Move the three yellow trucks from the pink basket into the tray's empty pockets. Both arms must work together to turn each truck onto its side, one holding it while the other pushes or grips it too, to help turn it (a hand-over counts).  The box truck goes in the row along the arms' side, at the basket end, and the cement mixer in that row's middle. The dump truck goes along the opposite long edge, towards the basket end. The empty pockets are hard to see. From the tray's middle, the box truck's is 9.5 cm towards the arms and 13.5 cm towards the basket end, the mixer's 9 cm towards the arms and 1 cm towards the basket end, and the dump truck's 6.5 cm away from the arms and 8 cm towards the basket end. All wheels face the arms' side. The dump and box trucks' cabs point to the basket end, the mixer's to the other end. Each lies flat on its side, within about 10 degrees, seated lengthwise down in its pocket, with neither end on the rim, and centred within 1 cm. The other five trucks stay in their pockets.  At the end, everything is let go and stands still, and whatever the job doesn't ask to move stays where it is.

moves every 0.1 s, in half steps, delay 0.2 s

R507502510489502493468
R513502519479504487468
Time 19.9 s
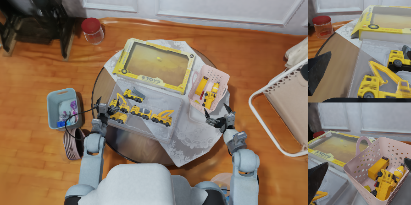C570 R579747340474530592596504526102e595751187 L441787365511530595599498489102e426776206

R510498533470504478476e689346563
R511512537462506469493e722262598
R503536538453510463500e683252653
R499542538453512465500
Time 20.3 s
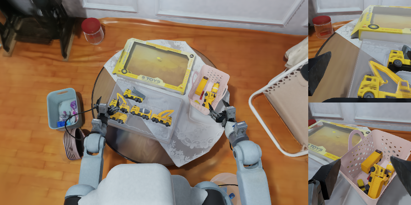C570 R582748346484551585598498520070e615731202 L441787365511530595599498489102e426776206

R495554540456522467500
R495558546458530469500
R491576541456544475500
R495580544458558479500
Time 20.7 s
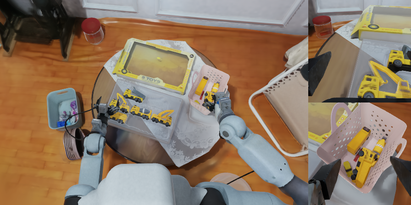C570 R580757354509577564598482508070e632691242 L441787365511530595599498489102e426776206

R499576536463562487500e377418709
R501566536470562496500e389472654
R510544527482546499500
R512526521492530501500
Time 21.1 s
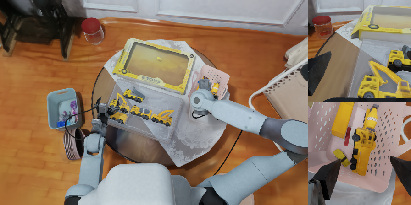C570 R578772360535589530592472473070e616669283 L441787365511530595599498489102e426776206

R509512507496516502500
R502504504
hold
hold
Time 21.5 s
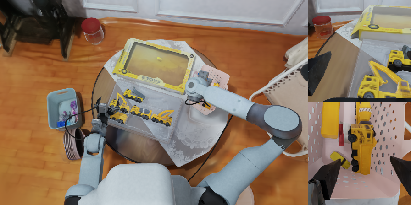C570 R579775362538590522588472462070e609670292 L441787365511530595599498489102e426776206

hold
R508522505
R515544511498500498500
R531574514 Le464492503
R539592519e501560518 Le454490503
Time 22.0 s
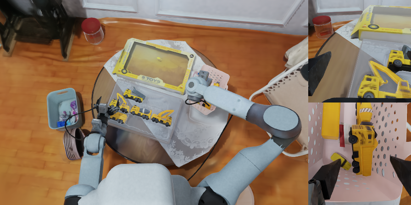C570 R580779363538590521588472462070e609672293 L441787365511530595599498489102e425775206

R539584513e505562512
R529570508
R515536507498502500467 L514496495502508496461
R508514503498502500467 L526490492503518492461e440480498
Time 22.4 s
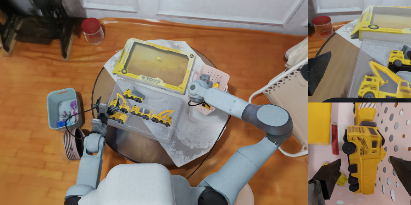C570 R586795367539590521588471462070e609680295 L441786365511530595599498489102e419774206

R502500502500500500476e510518495 L551480484507534485470e422474504
R500500500500500500488e511522491 L573472481509548481489
R500490498500500500488 L581468478506550477500
R498478500500500500488 L575464483504548478500
